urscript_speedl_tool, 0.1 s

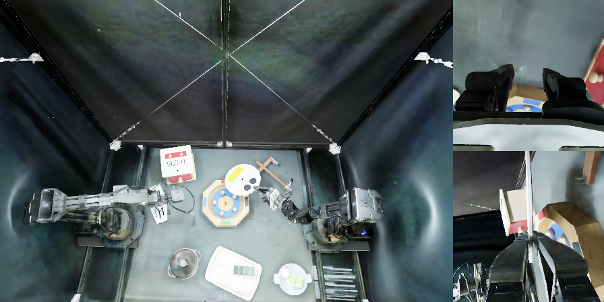R 141 1120 363, -69 31 66, 24 95 -20, 5. L -249 1089 265, 18 98 6, -29 0 96, 35. Camera 1247, 1 90 44, 100 -1 0

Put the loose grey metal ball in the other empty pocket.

speedl(in_tool([-0.072, -0.002, -0.010, 0.05, -0.14, -0.03]), a=5) # right
rq_move(255) # right
speedl(in_tool([0.000, 0.000, 0.000, 0.00, 0.00, 0.00]), a=5) # left
rq_move(118) # left
